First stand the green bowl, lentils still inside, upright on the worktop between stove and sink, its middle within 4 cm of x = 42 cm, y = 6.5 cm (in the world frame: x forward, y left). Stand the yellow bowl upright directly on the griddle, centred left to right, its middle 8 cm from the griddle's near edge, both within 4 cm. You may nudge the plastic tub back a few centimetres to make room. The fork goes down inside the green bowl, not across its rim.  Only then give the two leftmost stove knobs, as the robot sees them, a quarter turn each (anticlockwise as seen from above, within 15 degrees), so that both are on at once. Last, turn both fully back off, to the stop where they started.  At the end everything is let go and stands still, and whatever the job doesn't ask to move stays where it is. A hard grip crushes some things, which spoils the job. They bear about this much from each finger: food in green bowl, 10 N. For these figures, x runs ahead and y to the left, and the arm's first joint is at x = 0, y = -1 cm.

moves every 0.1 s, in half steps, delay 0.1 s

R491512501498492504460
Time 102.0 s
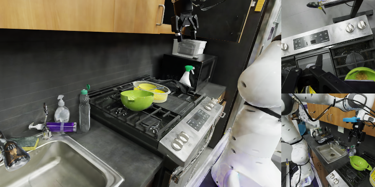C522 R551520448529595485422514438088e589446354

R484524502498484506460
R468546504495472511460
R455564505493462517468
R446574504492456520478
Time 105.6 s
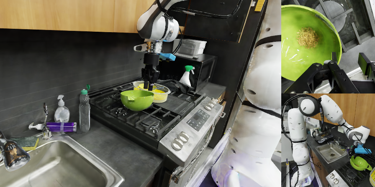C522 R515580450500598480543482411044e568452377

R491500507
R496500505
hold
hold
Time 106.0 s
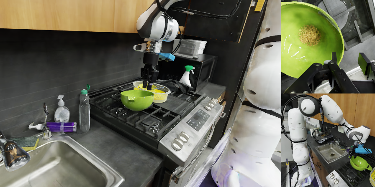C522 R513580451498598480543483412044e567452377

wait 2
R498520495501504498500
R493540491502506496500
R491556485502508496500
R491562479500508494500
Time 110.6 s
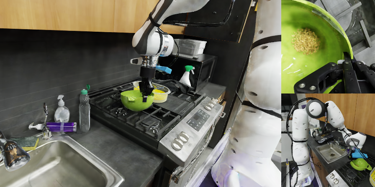C522 R512596447499598481539483410004e561455382

R500478500
R501458498502500501496
R509424493511500505496
R517394485520500508496
R517406479518500510496
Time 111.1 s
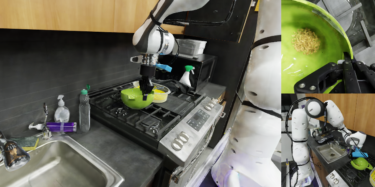C522 R512592449499599484539486409004e563454380

R517432475511500509496
R512464477508500508496
R509488484
R505498493
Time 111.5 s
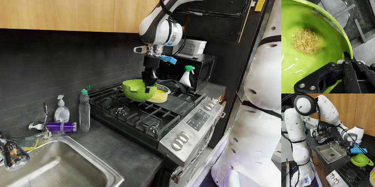C522 R514582446496599489539492408004e571450372

hold
hold
R498494499
R498492499
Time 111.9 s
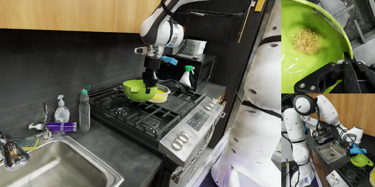C522 R514583446495599490539493408004e572450372

R500494500
hold
hold
hold
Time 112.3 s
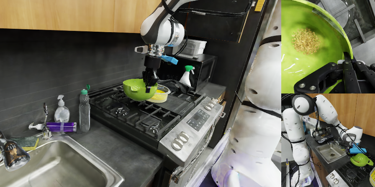C522 R514582446495599491539494408004e573449371

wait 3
R492502492500506500496
R485502483501514498496
R471504466501528498496
R457502452501540498496
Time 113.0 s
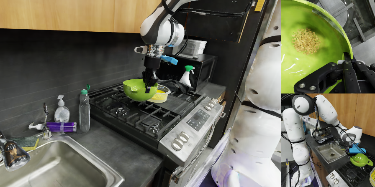C522 R513582444495599491533493406004e572449370

R449502440503546499496
R444500436503550499496
R447498435503552499496
R449498435503554499496
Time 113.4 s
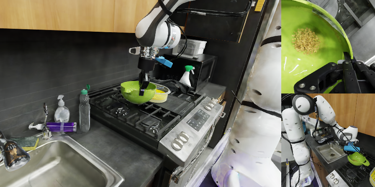C522 R505583437494600493513494401004e572449369

R451498436504556500496
R453498437504556500496
R453500437503556499496
R453500437503554499496
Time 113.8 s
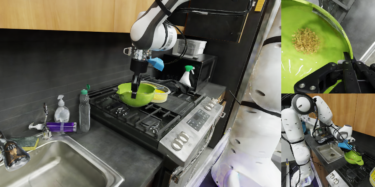C522 R496583426493600497481496402004e572448366

R452500439503554499496
R452500439503554499496
R452502439503556499496
R452504439503556499496
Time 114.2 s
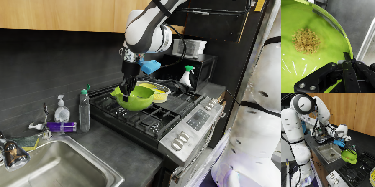C522 R488583417493600501455498411004e571448364

R449512440503556499496
R449518440503556499496
R449532440501554498496
R447544441501554498496
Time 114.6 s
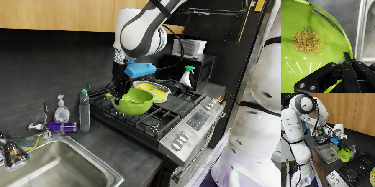C522 R482584408494600504435499424004e569448362

R447562445499552497496
R445574449500552496496
R453568463500540496496
R456578471499534497496
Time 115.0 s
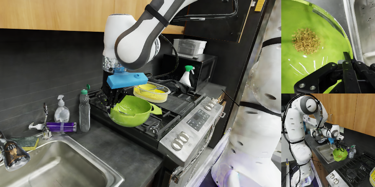C522 R475591398495600507416500445004e562450364

R460588477497528497496
R465596479497526497496
R471606486497520497496
R477608493500516496496
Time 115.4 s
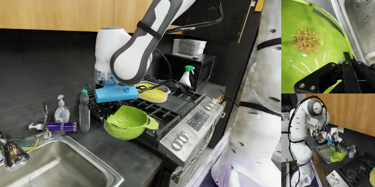C522 R472600395496600508411500455004e554454367

R480604500500510496496
R483584504500508496496
R486572507499506497496
R488562508
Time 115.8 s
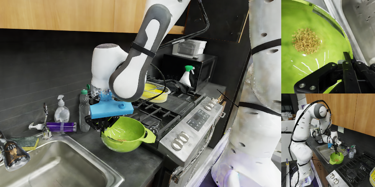C522 R470613393496600508408500460004e543460370

R491554507
R493548506
R493544506
R495540507
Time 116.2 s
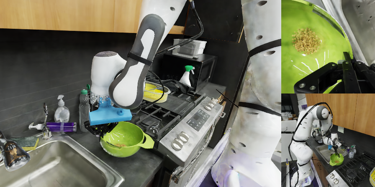C522 R470618393496600508408499460004e539463372

R495538507
R495538507
R496538505
R496534505
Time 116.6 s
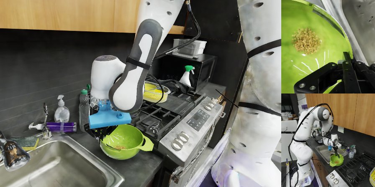C522 R470621393496600508408499460004e537465372

R496528505
R498522506
R498520506
R498518506
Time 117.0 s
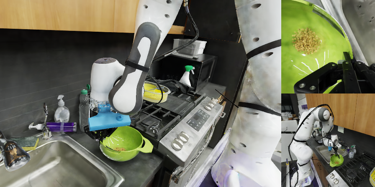C522 R469623393496600508408499461004e535466373

R498516506
R498512504
R499508502
hold
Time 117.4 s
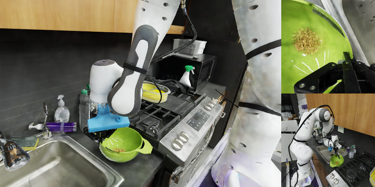C522 R469625394497600508408500461004e534468373

hold
R504498500
R504498500
R504498500
R504498500
R504498500
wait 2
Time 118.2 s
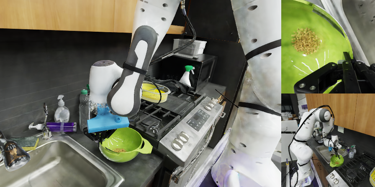C522 R469625394497600508408501461004e533468373

hold
hold
R500498500500498500528
R500496500500498500528
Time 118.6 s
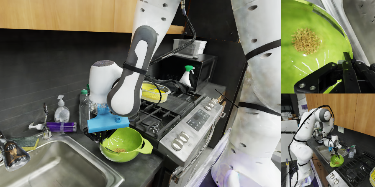C522 R469625394498600508408501461006e533468373

R500496500500500500526
R500496500500500500516
R502470496500500500507
R502444494
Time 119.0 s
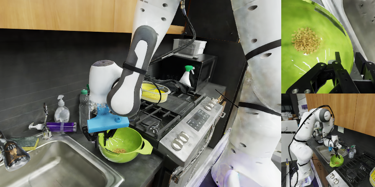C522 R469625394498600508408501461032e534467373

R505412498
R510390498
R529386523497500503500
R548390550495500507500
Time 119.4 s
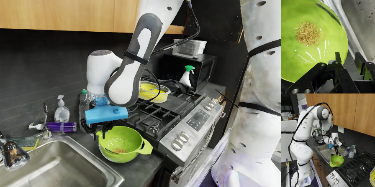C522 R468613396498600510408502461032e542461371

R560416568495500507500
R566440577495500507500
R561460573495498507500
R544478546495498507500
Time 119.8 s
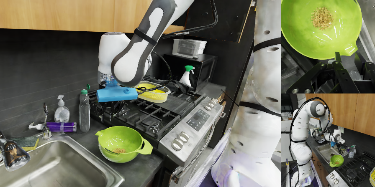C522 R475601409496599509408500461032e552455371

R538480544495498507500
R537480548494498508500
R539476562496500509500
R533478551496500509500
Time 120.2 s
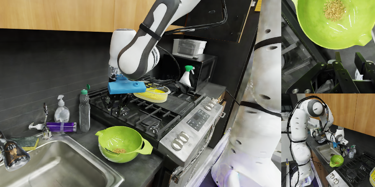C522 R481599418494599508408498460032e557454372

R533478555498500510500
R535480558498498510500
R539480568498498510500
R533484557499500508500
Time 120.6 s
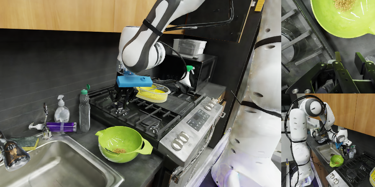C522 R486596428491599507408495460032e560453373

R533484561499500508500
R533486568498500510500
R535484577498500510500
R529488566499500508500
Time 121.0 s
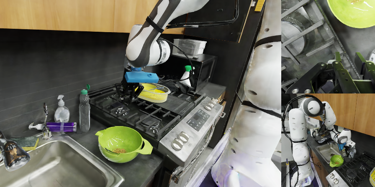C522 R491594436489599507409493460032e562452374

R529488571499500508500
R530490573499500508500
R534492581498500510500
R528496568497500507500
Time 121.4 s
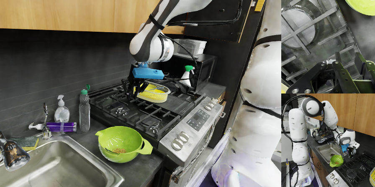C522 R496592446486599508409490460032e564453376

R528500572497500507500
R528504579497500507500
R530506588497500507500
R525510575497500507500
